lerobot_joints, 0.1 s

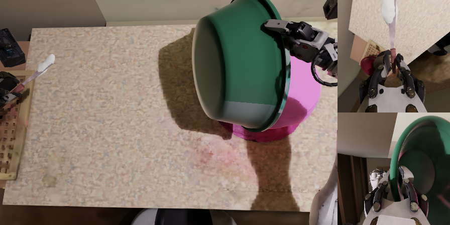R joints -32 -67 88 -74 7 31 68, 618 -186 365, 58 81 -12, 3 -17 -98, 18. L joints 117 37 -127 -78 -24 -43 -73, 482 390 339, 21 -11 -97, -79 -60 -11, 13. Camera 298 -1 854, 25 6 -97, 1 -100 -6
{"right_j1.pos": -31.9, "right_j2.pos": -66.9, "right_j3.pos": 87.8, "right_j4.pos": -74.3, "right_j5.pos": 7.2, "right_j6.pos": 31.0, "right_j7.pos": 67.7, "right_grip.pos": 15, "left_j1.pos": 117.3, "left_j2.pos": 37.0, "left_j3.pos": -126.8, "left_j4.pos": -78.0, "left_j5.pos": -23.7, "left_j6.pos": -42.6, "left_j7.pos": -72.8, "left_grip.pos": 10}

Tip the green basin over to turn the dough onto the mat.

{"right_j1.pos": -31.9, "right_j2.pos": -67.2, "right_j3.pos": 87.2, "right_j4.pos": -75.2, "right_j5.pos": 6.6, "right_j6.pos": 31.8, "right_j7.pos": 67.0, "right_grip.pos": 0, "left_j1.pos": 117.3, "left_j2.pos": 37.0, "left_j3.pos": -126.8, "left_j4.pos": -78.0, "left_j5.pos": -23.7, "left_j6.pos": -42.6, "left_j7.pos": -72.8, "left_grip.pos": 0}
